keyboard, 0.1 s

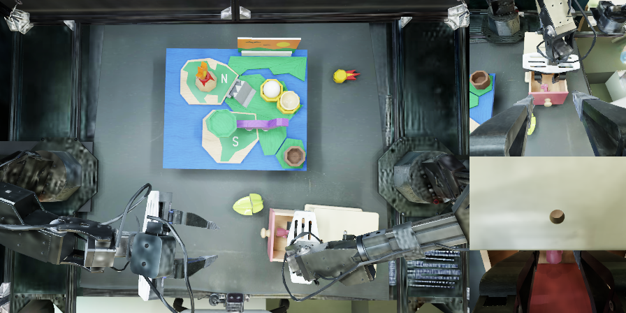R 131 795 -152, 9 100 2, -7 3 -100, 32. L -50 527 -111, 87 48 -12, -7 -12 -99, 37. Camera 861, -2 100 5, 100 2 0

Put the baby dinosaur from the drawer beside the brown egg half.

R> f3
